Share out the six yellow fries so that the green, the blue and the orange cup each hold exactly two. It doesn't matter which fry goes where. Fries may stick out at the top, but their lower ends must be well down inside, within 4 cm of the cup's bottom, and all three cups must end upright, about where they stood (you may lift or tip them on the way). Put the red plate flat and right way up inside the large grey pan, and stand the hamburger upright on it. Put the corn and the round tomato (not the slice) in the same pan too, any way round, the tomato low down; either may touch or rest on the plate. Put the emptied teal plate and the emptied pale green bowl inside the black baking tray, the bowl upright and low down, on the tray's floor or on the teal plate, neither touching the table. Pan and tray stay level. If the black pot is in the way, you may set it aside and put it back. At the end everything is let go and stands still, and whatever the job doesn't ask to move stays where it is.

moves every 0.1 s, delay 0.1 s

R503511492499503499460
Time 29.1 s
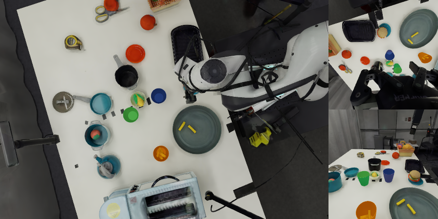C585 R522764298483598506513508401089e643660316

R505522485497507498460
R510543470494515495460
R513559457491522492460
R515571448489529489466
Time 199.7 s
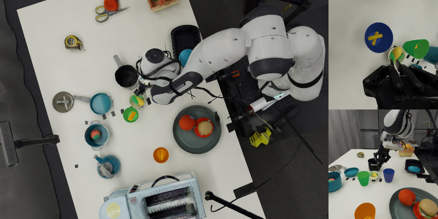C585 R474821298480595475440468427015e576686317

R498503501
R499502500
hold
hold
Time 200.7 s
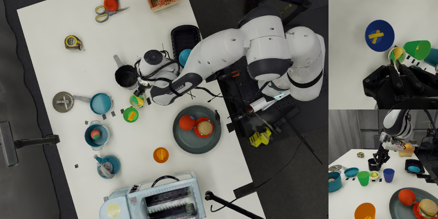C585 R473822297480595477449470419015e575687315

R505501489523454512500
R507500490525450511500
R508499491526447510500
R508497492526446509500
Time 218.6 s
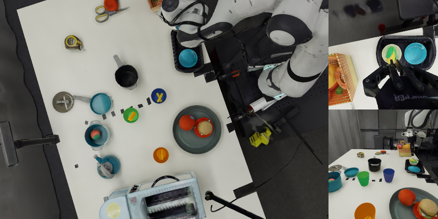C585 R523819374520598505517502401015e593676339

R499500497
hold
hold
hold
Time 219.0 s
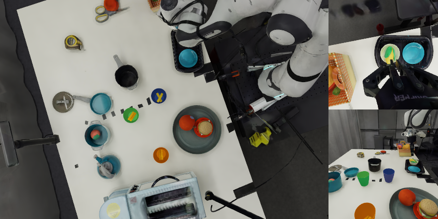C585 R523819373521598503517500401015e593676340

hold
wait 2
R505507503500501500534
R509515505500502500534
R512523506500502500532
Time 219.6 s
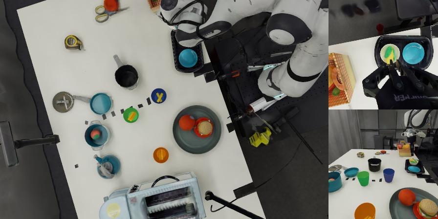C585 R523820373521598503516499401026e593677341

R514529507500502501522
R512532507501502501514
R511533506502501502505
R508529505503500502500
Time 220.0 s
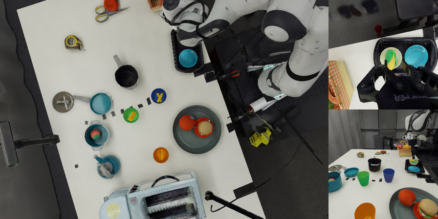C585 R527827374522597500514497401049e591680343

R507525505503500502500
R505516505504499501500
R503509505504499501500
R501504505504499502500
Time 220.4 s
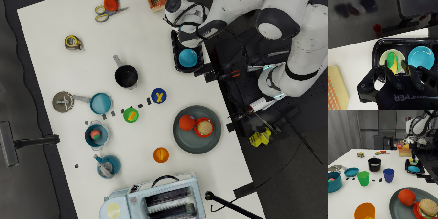C585 R529834374522597499514496401049e588683345

R500502505504500502500
R501501505504500502500
R501501505504500501500
R502501503504500501500
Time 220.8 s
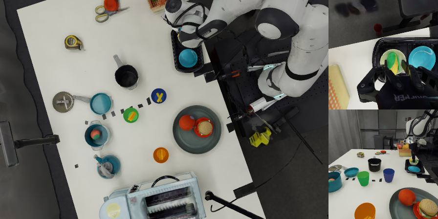C585 R528834375521598500514497401049e588683346

R502501501
hold
R501499499
R501498500
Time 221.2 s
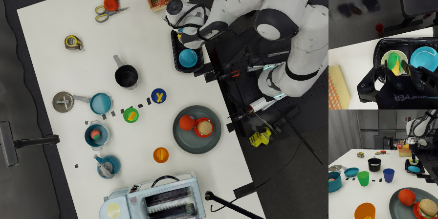C585 R528835375521598503514500401049e588683345

R501497501
R501497501
R501497500
R501498500
R501498499
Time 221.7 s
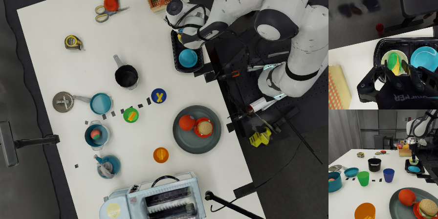C585 R528835376520598503514500401049e588683345

hold
hold
hold
hold
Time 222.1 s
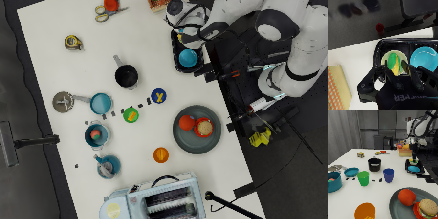C585 R529834376520598503514500401049e588682345

hold
R500500500499500500460
R500500500499500500460
R500500500499500500460
R500500500499500500463
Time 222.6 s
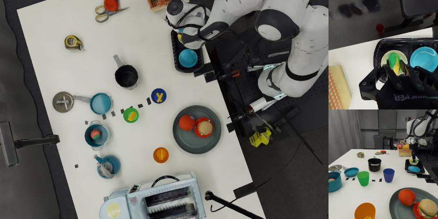C585 R529834376520598503514500401032e588682344

R500489500499500500468
R500478499499500500468
R502461489500499499468
R505447478
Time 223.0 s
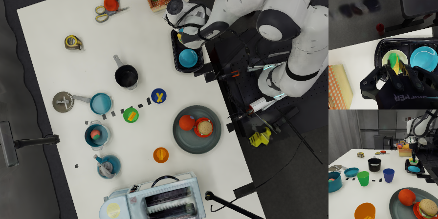C585 R528831376520598504514501401032e590680342

R508447451499497497490
R512451430500496497490
R515464412500494496490
R516474403501494495490
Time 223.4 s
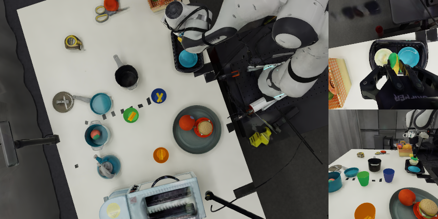C585 R529818364522597506518502402032e596673335

R517482401502494494490
R516487403502495494490
R515489405502495494490
R514489406502494493490
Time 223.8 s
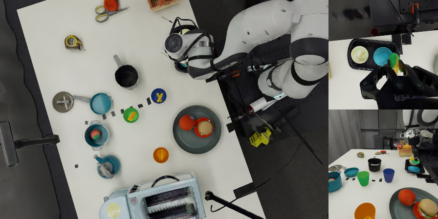C585 R533813331527596511528503404032e601668322

R513489407502494493490
R511489406502494493490
R510489406501494493490
R507489405501494492490
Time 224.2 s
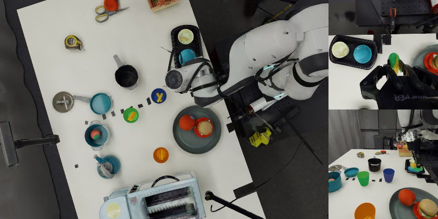C585 R539811303531593517537504407032e602667314

R505490403501495492490
R504493401500495491490
R503497399499496491490
R503499398499496490490e456528476
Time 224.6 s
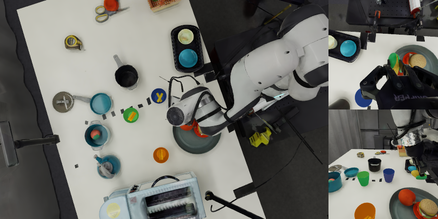C585 R543807276534591523545506411032e598669307

R503506400499497490490e451534473
R502513401499498490490
R499529419499499491490
R495543438500500491490
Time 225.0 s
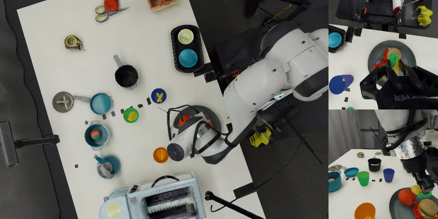C585 R546808249537589525551503414032e589676300

R490560466500501492490
R486572487501501494490
R485567497501502496490
R486559498
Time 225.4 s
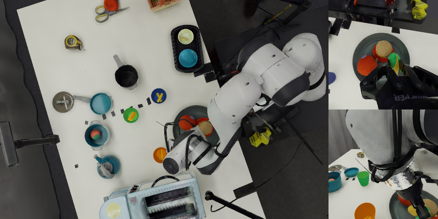C585 R545824243542587526552501414032e578687296

R488543495
R490531493
R491519492
R492512492
